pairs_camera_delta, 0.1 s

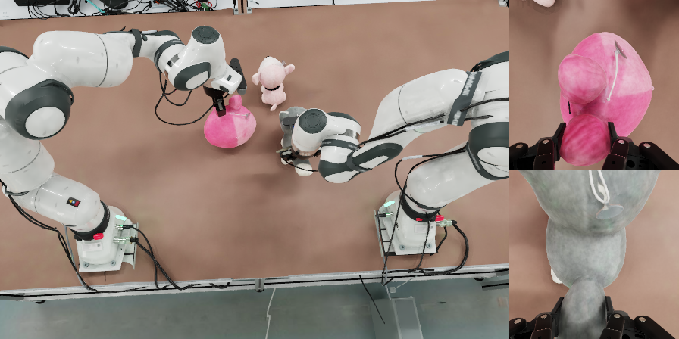R 160 -40 1228, 4 23 97, 99 -15 0, 47. L -125 -216 1228, 1 39 92, 28 88 -37, 50. Camera 1219, -1 -38 -92

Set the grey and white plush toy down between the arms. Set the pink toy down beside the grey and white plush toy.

R: position x=+3 y=+0 z=+0 rotation rx=+0.5 ry=+0.0 rz=+0.0 grip=+40 | L: position x=-1 y=+0 z=-1 rotation rx=-0.5 ry=+0.0 rz=+0.0 grip=+39
